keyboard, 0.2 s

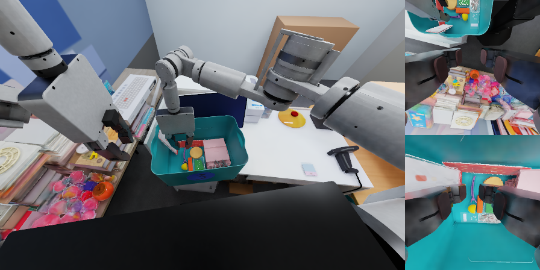R -115 658 386, 0 100 0, 100 0 9, 42. L -269 406 227, -1 100 0, 11 0 -99, 59. Base. Head -9 54. Camera 751, 0 81 58, 100 0 0

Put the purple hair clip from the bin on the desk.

R> f35 w1 x1 L> x1
